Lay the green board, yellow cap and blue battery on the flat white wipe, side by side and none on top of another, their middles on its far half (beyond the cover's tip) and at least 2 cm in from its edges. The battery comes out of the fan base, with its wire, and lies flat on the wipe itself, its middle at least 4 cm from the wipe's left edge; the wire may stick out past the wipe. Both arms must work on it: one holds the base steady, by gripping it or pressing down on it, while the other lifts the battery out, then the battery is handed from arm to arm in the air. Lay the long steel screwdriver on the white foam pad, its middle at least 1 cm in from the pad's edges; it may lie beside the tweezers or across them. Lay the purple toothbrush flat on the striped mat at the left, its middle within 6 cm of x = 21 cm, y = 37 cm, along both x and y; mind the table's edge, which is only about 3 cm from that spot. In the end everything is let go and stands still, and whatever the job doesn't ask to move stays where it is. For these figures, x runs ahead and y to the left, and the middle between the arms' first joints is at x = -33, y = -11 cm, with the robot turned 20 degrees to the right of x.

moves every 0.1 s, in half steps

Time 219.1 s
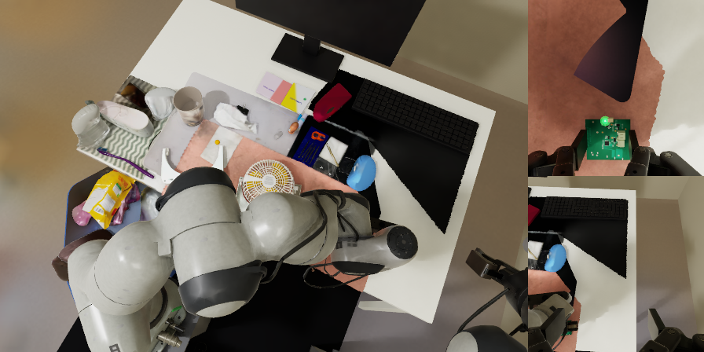C570 R612676272522586546592498460088e533635140 L569774283500600500596500472047e478631277

L495366495
L494344493
L493338489
L491376488
L491416488
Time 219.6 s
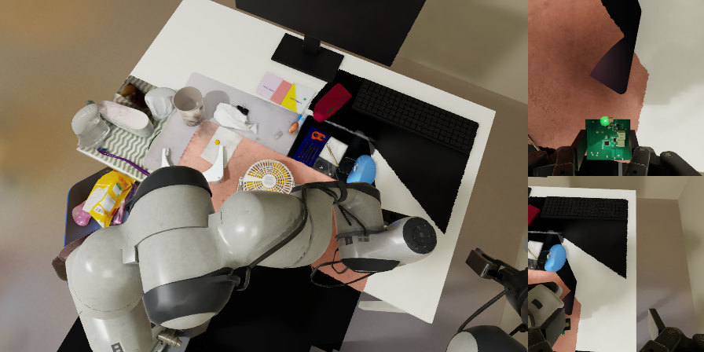C570 R612676272522586546592498460088e533635140 L569753284500600502596501473047e470624274

L490454486
L492474485494504501490
L494478485494504501490
L499474486496504499490
L502472489
